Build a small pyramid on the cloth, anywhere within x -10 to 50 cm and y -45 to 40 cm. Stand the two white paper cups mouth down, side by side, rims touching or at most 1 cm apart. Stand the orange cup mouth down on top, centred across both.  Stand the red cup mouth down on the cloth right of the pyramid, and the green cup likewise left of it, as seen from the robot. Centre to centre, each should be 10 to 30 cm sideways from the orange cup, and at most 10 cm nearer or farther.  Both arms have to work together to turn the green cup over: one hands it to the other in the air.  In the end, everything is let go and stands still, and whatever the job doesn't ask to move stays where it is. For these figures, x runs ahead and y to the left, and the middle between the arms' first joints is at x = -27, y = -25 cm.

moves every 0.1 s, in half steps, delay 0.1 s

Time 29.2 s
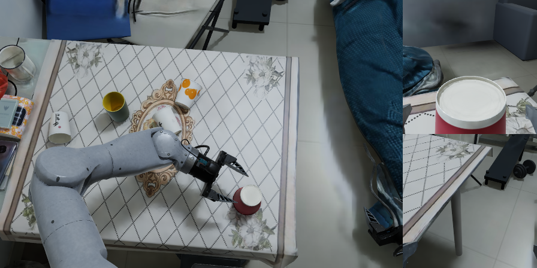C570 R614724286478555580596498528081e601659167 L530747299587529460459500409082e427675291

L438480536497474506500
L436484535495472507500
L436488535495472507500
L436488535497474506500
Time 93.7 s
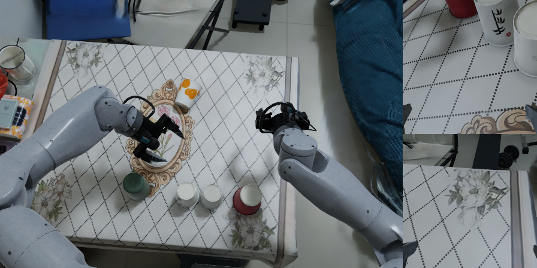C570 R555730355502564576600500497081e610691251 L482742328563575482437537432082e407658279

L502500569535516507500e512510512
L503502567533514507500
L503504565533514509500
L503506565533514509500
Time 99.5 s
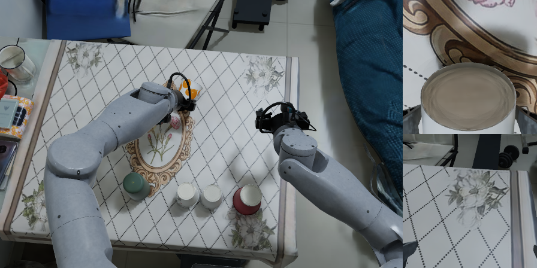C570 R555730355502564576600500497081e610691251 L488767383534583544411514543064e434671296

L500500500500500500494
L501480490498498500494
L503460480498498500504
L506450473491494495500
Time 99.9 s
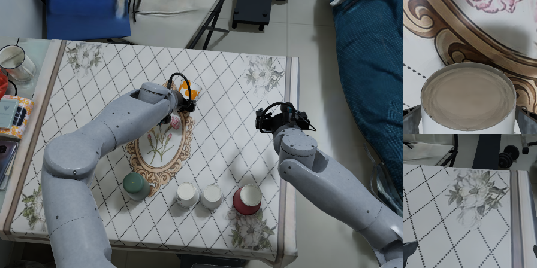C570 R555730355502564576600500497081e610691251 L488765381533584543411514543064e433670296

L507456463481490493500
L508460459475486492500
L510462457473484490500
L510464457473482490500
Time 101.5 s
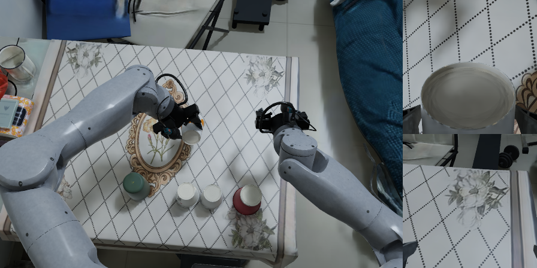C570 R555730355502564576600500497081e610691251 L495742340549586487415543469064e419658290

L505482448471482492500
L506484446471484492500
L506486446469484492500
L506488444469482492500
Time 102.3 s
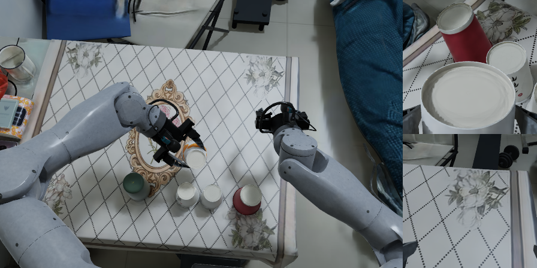C570 R555730355502564576600500497081e610691251 L498734317566567466434530432064e411659284

L503496452469484492500
L502498458469482492500
L504500460469482492500
L503502464469484492500
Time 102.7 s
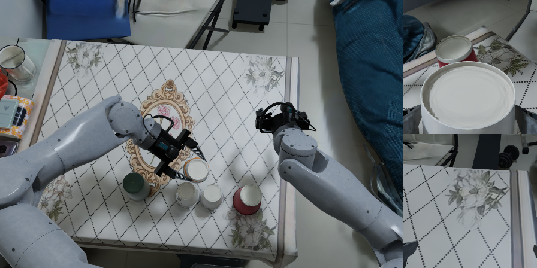C570 R555730355502564576600500497081e610691251 L499733308575554462446517418064e408661280

L502504468469484492500
L502506472475486494500
L499508476480488497500
L500504484488494498500
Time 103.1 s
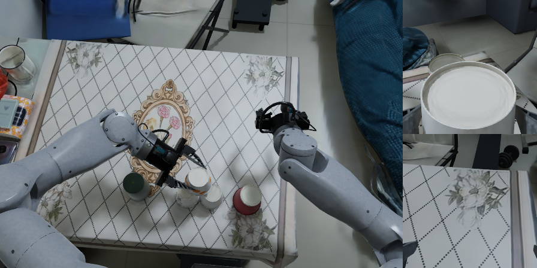C570 R555730355502564576600500497081e610691251 L500733302582542461455503411064e406663278

L500506488
L502506488
L502506488
L501506490
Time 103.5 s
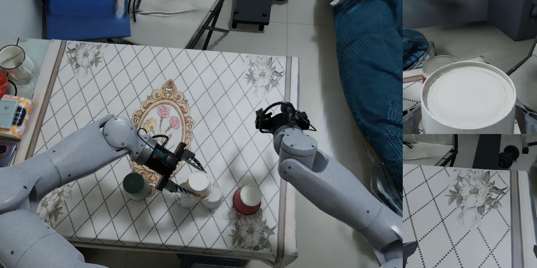C570 R555730355502564576600500497081e610691251 L500734300582541461457500410064e406664277

L501508490
L501508492
L501510494
L501512496
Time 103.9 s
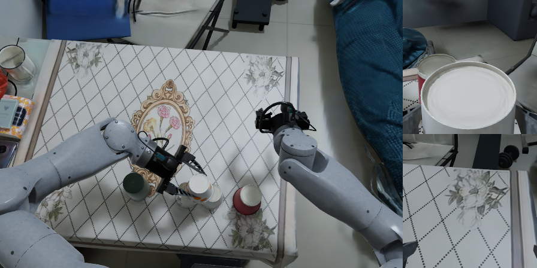C570 R555730355502564576600500497081e610691251 L500735299582541461457500410064e405664276

L500508498
hold
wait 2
L500506498
L501508496
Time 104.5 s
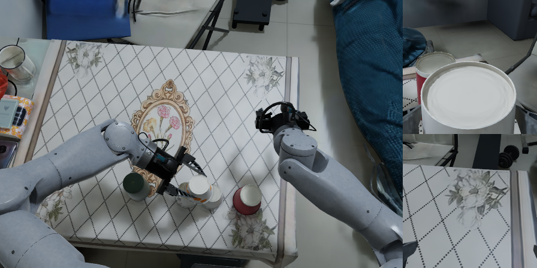C570 R555730355502564576600500497081e610691251 L500736298582541461457500410064e405665276

L501508496
L500508498
L500506500500498500517
L500504500500498500517
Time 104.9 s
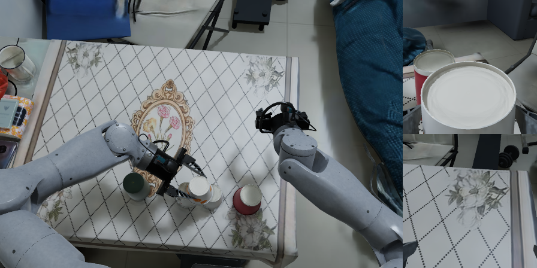C570 R555730355502564576600500497081e610691251 L501738298583541461457500410066e406665276

L498500498500500500510
hold
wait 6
L489476505
L478450511
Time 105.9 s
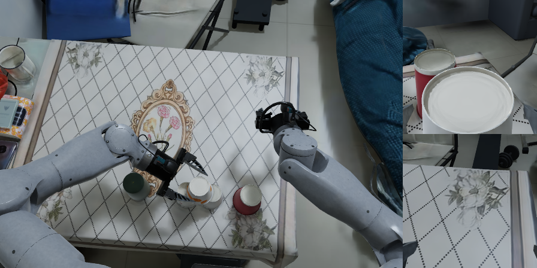C570 R555730355502564576600500497081e610691251 L500737297582541461457500410079e405665275

L468422524
L462408525
L464416525
L471430520
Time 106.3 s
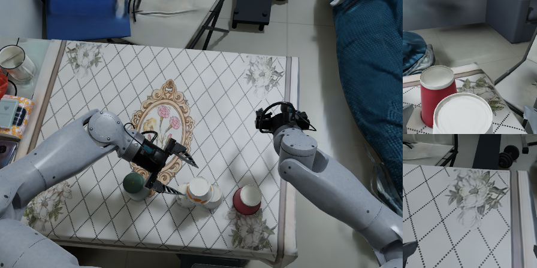C570 R555730355502564576600500497081e610691251 L494724300582541460457499410079e401660271

L486462512
L497488508
hold
hold
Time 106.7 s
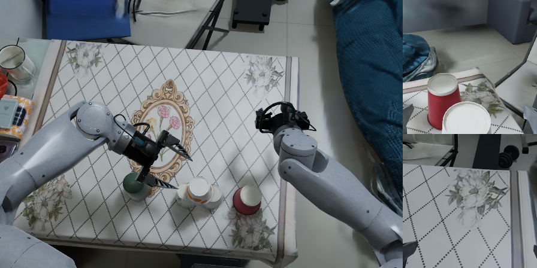C570 R555730355502564576600500497081e610691251 L490716302583541461457500410079e399657268

hold
hold
hold
hold
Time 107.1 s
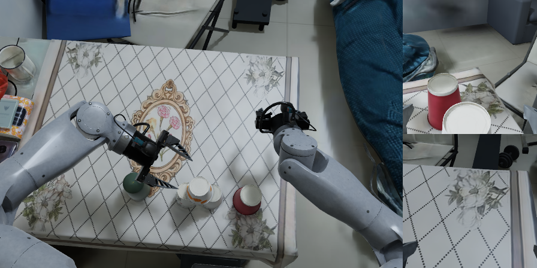C570 R555730355502564576600500497081e610691251 L490716302583541461457500410079e399657268

hold
hold
hold
hold
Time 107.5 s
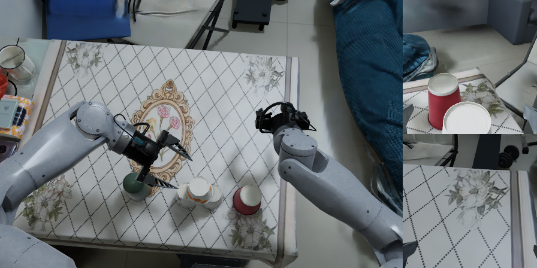C570 R555730355502564576600500497081e610691251 L490716302583541461457500410079e399657268

hold
hold
hold
hold
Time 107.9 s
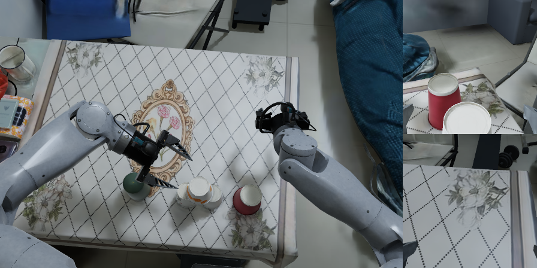C570 R555730355502564576600500497081e610691251 L490716302583541461457500410079e399657269

done
